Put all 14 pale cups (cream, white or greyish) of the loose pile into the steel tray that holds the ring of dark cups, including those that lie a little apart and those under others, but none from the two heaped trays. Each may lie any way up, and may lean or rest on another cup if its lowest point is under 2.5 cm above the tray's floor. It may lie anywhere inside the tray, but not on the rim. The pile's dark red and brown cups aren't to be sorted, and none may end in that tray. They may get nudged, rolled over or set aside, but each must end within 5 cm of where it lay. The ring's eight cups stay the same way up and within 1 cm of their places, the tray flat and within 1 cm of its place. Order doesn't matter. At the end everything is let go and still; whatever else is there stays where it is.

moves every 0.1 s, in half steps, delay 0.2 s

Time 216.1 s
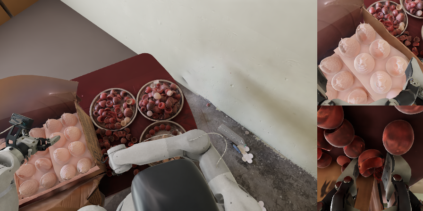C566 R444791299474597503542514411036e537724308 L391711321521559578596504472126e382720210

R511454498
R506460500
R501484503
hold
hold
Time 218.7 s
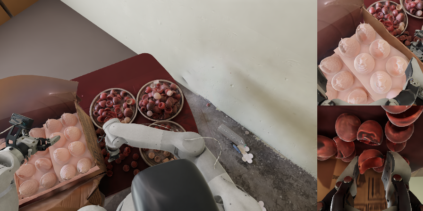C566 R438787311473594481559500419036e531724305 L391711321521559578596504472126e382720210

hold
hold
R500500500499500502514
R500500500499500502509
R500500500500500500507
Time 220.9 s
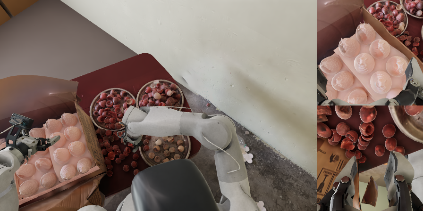C566 R466768320478596483591513461045e549678307 L391711321521559578596504472126e382720210

R564488513508472501500
R552488510506480502500e536472490
R549486507504478501500e526462482
R567486520511472500500
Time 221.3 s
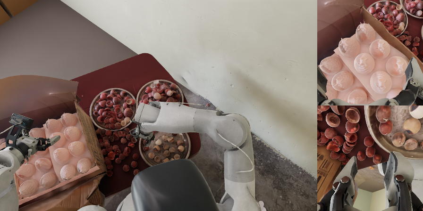C566 R479766324481597485596516478045e559674307 L391711321521559578596504472126e382720210

R555488518508480501500
R553488511506480502500
R563486514506472500500e526460471
R557488514506480500500e514458469
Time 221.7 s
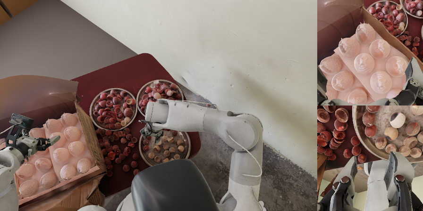C566 R489763327482598487598517496045e566668304 L391711321521559578596504472126e382720210

R560488518509480499500
R568488517509472499500
R556490516506480500500
R555488514506480500500
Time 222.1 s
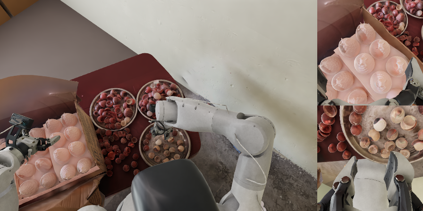C566 R500760330483598489597518515045e571662299 L391711321521559578596504472126e382720210

R565486515508472501500
R555488514506480502500e547498487
R553490513506480502500e548502490
R553490511506476502500
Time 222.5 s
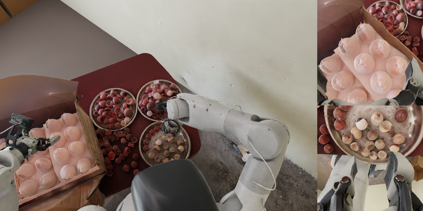C566 R512758333484598492593517532045e579659296 L391711321521559578596504472126e382720210

R553488513506480500500
R531494507504490499500
R526496505502490501500
R526496503502488501500
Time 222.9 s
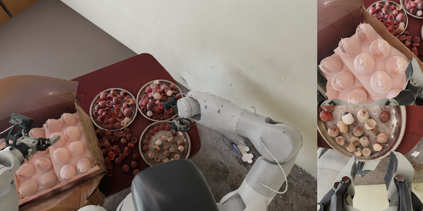C566 R521756336484599494587517546045e587659293 L391711321521559578596504472126e382720210

R530494507504490499500
R524496504503492499500
R518496502502494501500e520508497
R516498504502494501500e520508499
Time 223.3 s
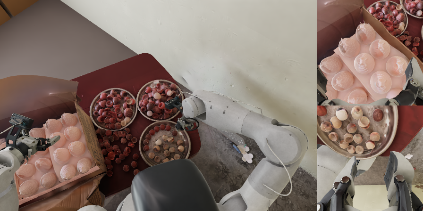C566 R526754337484599495583516553045e590659291 L391711321521559578596504472126e382720210

R510498502
R511498500500494500500
R512498502
R514498503500496500500
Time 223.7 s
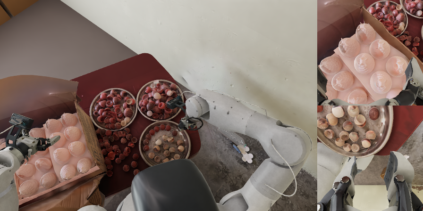C566 R529754338484599496581515556045e593660291 L391711321521559578596504472126e382720210

R510500502
R506500502
hold
hold
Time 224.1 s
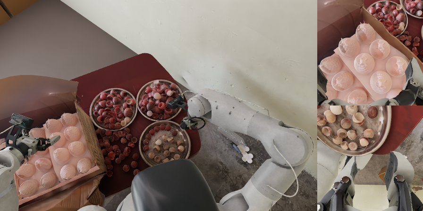C566 R530754338484599496580515558045e594660290 L391711321521559578596504472126e382720210

hold
hold
hold
hold
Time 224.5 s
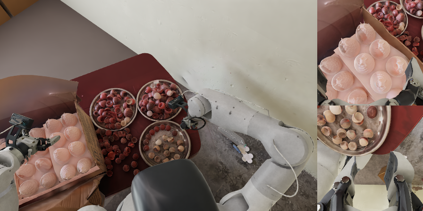C566 R530754338484599496580515558045e594660290 L391711321521559578596504472126e382720210

hold
hold
hold
hold
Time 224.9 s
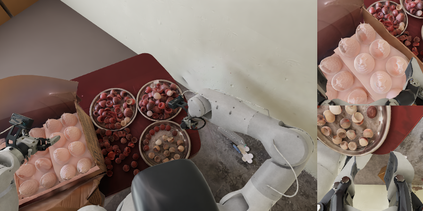C566 R530754338484599496580515558045e594660290 L391711321521559578596504472126e382720210

hold
hold
hold
hold
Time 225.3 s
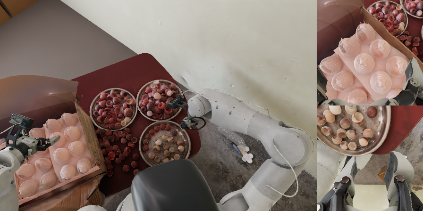C566 R530754338484599496580515558045e594660290 L391711321521559578596504472126e382720210

done
